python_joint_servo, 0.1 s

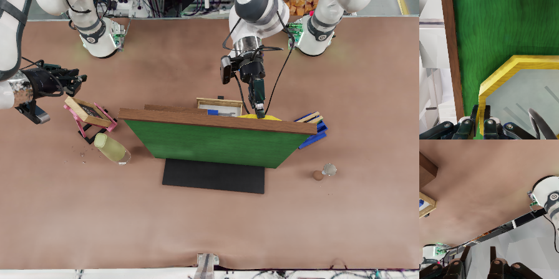R joints -119 -28 106 -90 40 53 29, 426 -383 395, -64 35 -68, -57 -81 13, 26. L joints -73 2 24 -127 106 121 -41, 563 166 392, 98 13 -12, -13 1 -99, 8. Camera 870 30 1042, -34 -1 -94, 0 100 -2
right.servo_j([-2.076, -0.493, 1.855, -1.569, 0.697, 0.922, 0.500])
right.gripper.move(0.026)
left.servo_j([-1.283, 0.035, 0.414, -2.224, 1.846, 2.111, -0.719])
left.gripper.move(0.008)

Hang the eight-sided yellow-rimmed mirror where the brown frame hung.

left.servo_j([-1.282, 0.044, 0.415, -2.225, 1.849, 2.113, -0.729])
left.gripper.move(0.000)
